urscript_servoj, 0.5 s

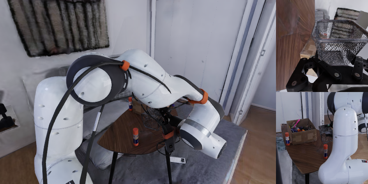R joints -9 12 -34 -128 75 77 -62, 491 -74 132, 35 93 -13, -12 18 98, 81. Camera -76 -338 581, 73 51 -45, 56 -83 -1
servoj([-0.1506, 0.2019, -0.5848, -2.2298, 1.3043, 1.3476, -1.0756])
rq_move(21)

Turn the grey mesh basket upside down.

servoj([-0.3349, 0.5035, -0.4800, -2.0159, 1.3990, 0.9577, -2.0118])
rq_move(136)
